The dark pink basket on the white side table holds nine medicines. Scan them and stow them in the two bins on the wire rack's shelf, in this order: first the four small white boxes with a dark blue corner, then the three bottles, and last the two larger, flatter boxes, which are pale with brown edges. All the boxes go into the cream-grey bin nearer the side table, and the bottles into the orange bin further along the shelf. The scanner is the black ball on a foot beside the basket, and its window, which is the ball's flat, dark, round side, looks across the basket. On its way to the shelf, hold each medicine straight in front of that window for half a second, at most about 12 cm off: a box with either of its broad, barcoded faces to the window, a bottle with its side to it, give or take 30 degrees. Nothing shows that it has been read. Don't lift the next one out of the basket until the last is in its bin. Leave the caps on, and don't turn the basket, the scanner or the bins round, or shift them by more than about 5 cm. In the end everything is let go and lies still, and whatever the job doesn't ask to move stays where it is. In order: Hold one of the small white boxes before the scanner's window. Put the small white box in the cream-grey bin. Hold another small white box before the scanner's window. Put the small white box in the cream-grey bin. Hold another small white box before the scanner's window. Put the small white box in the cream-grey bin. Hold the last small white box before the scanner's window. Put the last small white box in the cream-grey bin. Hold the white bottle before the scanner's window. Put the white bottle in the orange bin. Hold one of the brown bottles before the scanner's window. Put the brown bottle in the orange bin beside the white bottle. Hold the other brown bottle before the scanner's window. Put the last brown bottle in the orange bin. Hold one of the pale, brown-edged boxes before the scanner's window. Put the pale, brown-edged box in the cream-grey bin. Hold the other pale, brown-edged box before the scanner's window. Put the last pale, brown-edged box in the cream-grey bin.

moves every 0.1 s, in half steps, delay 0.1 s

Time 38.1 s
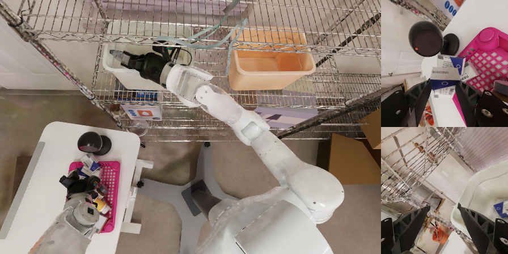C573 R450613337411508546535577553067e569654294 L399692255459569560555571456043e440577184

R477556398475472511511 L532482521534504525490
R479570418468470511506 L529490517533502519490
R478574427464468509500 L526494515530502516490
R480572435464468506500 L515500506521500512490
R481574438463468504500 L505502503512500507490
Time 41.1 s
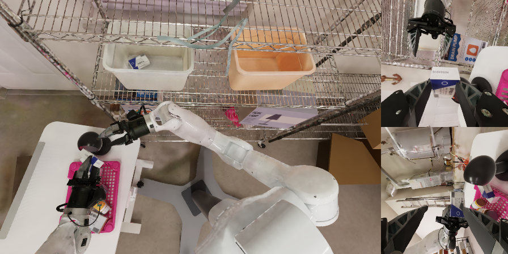C573 R429659279409501459507599486077e558669273 L419669267510518598516597480043e436586180

R460514477497498498500e472476509 L520458514510538503490
R468510483 L513472510505526503490
R471506485 L507482509503516502490
R476504490 L505492503502508501490
R477504491
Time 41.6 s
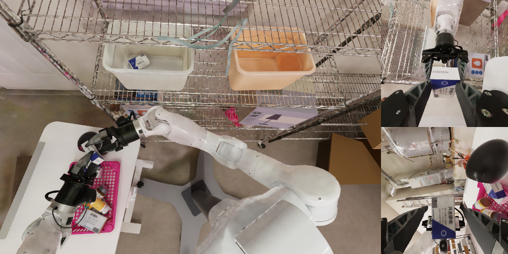C573 R420661273410500457508598483077e551664273 L423661270533513593510598483043e435587181

R483504493501500498493
R489504496501500498493e496488511
R496504500500500500460e501488514
R499504502501500498460
R499504502501500498460 Le499506490
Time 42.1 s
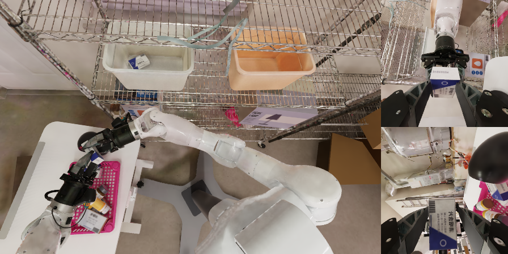C573 R417661272410500457508598483052e548661274 L423661270534513593509598483043e435587181

R499504502501500498460 Le499504490
R501506503500500500460
R501504503500500500460
R501504503
R501504503
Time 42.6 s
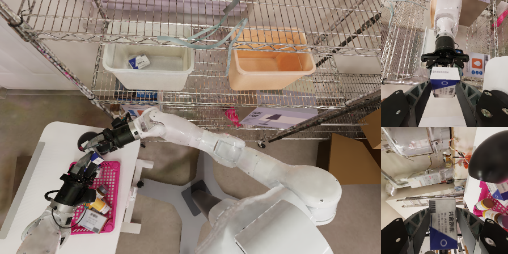C573 R417661272410500457508598483046e548661274 L423661270534513593509598483043e435588180

R501504503
R501504503
R501504503
R501504503
R499504502
R499504502
R499504502
R501504503
R501504503 L500500500500500500527
R499504502 L499500497500500500527
R510498506503502499490 L495500488500502500523
R520488509503504499490 L491500476500502500505
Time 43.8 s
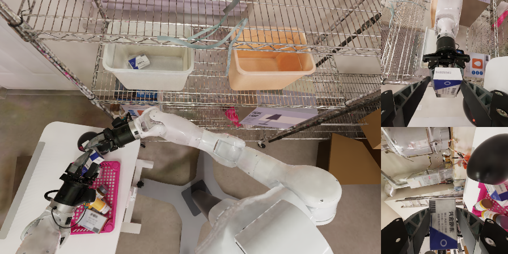C573 R417662272410501457509598484046e549662275 L423660270534512593510598484066e435588179

R533474519508508502490 L474504454497504505500
R540462523516512505490 L464508435496506511500
R543448530526520504490 L453520438491512520500
R543440533533526503490 L454532447487520525500e493532477
R540432531536528505490 L457536467486522527500e490536489
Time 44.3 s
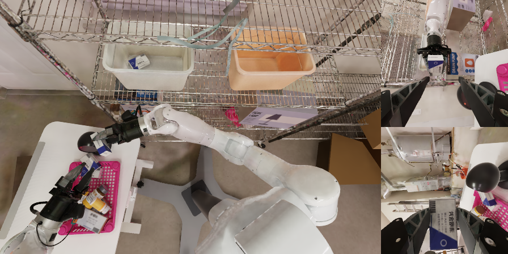C573 R425656280405508471509600498046e560666278 L417663258542520589499598478068e435589176

R537436529536528505490 L458538477486518527500
R533438527535528504490 L467536490485518529500
R530442527536528503490 L469538493483520529500
R528442528536526503490 L473536498483516529500
R527442530537526504490 L475538499482512531500e500494523
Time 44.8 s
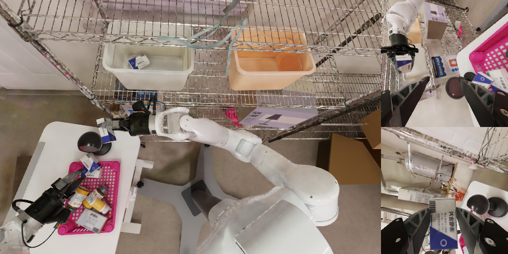C573 R434643291401512501512595528046e569668281 L409672254549543576471590468068e433593180

R527440532538528502490 L482536499480508530500
R527442532537528501490 L482526503479506532500
R526436539537528501490 L488522505479504532500
R526438543535528500490 L490520506478502529500
R526430557535526500490 L494520506478502529500
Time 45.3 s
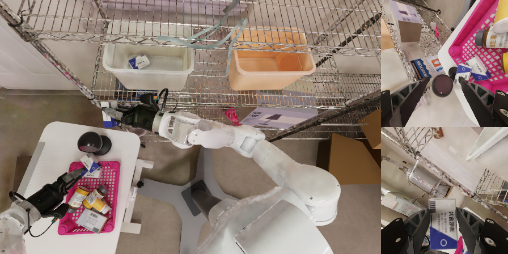C573 R441629303405507532524581553046e570664286 L404680254538568562446571455068e435587184

R529428568536526498490 L494520506478504529500
R531430588530524497490 L497518505476504528500
R526438597520518498490 L495518504476504528500
R525450610508514502490e500480516 L495518504478506529500
R521462610501508505490e501486510 L494520503479506527500
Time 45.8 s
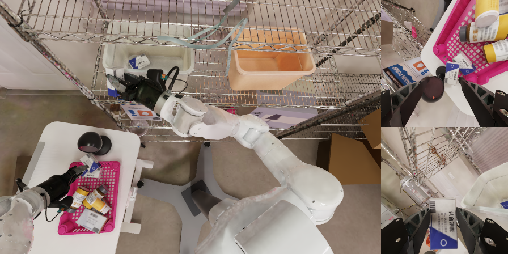C573 R449612324414498551537566565046e571656293 L402684256518587545429544445068e440577191

R517478608493502512490 L496516502482506522500
R518486606488500516490 L498512503484504519500e519480542
R520500607483500518490 L499510502487502513500e515486534
R521504606479502520490 L499510497490502508500
R528520602472506520490e487508490 L499508497
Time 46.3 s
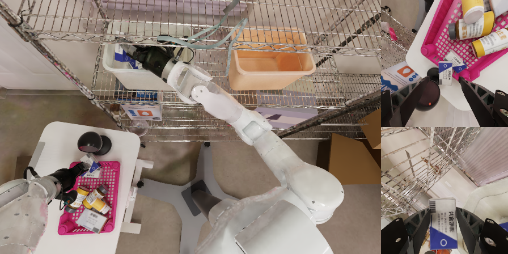C573 R453608351416492553530576558046e572654295 L401687257504595532421523443068e444572199

R529528596467506520490e482510487 L500506500
R529544577465510512490 L498504499
R532550563463514504490 L498504499
R529550538465514496490
R529548526467516490490
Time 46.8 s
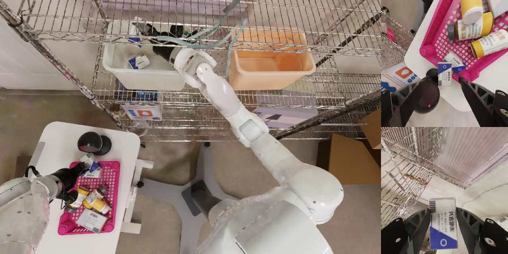C573 R463619374423505564528592527046e569655293 L401687257504595531421522443068e444572200

R525544513469516486490
R523538504471514485490
R522536502472514484490
R522538499471514483490
R520540498472514481490
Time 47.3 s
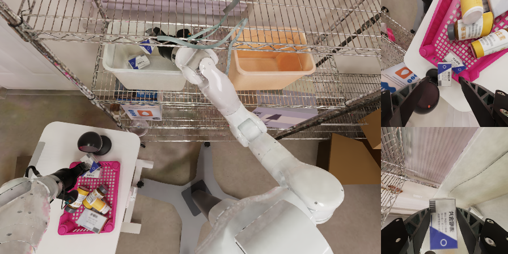C573 R469631376435532569543590498046e566653294 L401688257504595531421522443068e444572200

R520544498473516479490
R518546497473514479490e465476500
R516548496474514478490
R518552497472514476490
R515554498474514478490
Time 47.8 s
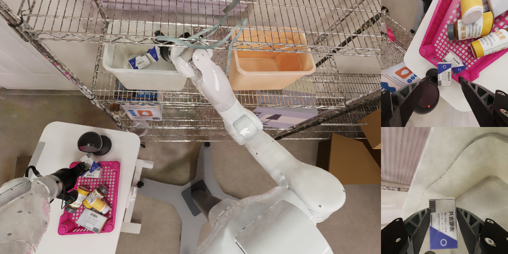C573 R476644376455561565558576469046e559647294 L401688257504595531421522443068e444572200

R513552501477512480490
R510552503481510482490
R506542506488508486490
R501536503490504489490
R497528505492502493490
